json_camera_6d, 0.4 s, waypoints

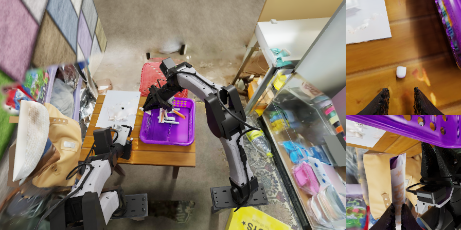R -114 -26 845, -78 57 26, 42 78 -47, 8. L -195 121 888, 22 -15 96, 96 23 -18, 26. Camera 855, -1 -50 -87
{"right": {"position": [-0.114, -0.026, 0.845], "rotation": [0.472, 0.252, 0.845, 0.418, 0.780, -0.466], "gripper": 0.008}, "left": {"position": [-0.195, 0.121, 0.888], "rotation": [0.195, -0.962, -0.193, 0.956, 0.230, -0.180], "gripper": 0.026}}

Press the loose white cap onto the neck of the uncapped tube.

{"right": {"position": [-0.114, -0.026, 0.845], "rotation": [0.472, 0.253, 0.844, 0.417, 0.780, -0.467], "gripper": 0.002}, "left": {"position": [-0.193, 0.111, 0.886], "rotation": [0.208, -0.941, -0.267, 0.951, 0.258, -0.168], "gripper": 0.027}}
